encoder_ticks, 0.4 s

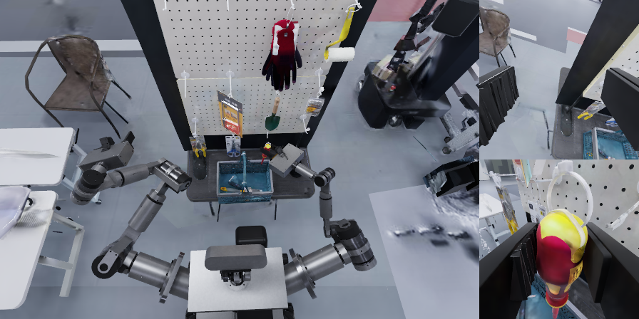R joints 122 -86 -70 -110 49 68 -23, 503 -152 376, 70 68 -21, 70 -72 1, 32. L joints -33 100 -111 -114 73 145 34, 409 403 627, 90 -1 -43, 10 -97 24, 72. Camera -119 -9 1399, 48 -2 -88, -4 -100 0
3434,1069,1257,802,2611,2824,1792,32,1670,3190,783,755,2881,3694,2440,72

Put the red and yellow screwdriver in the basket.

3427,1089,1227,934,2753,2799,1633,0,1666,3191,782,761,2879,3693,2437,72
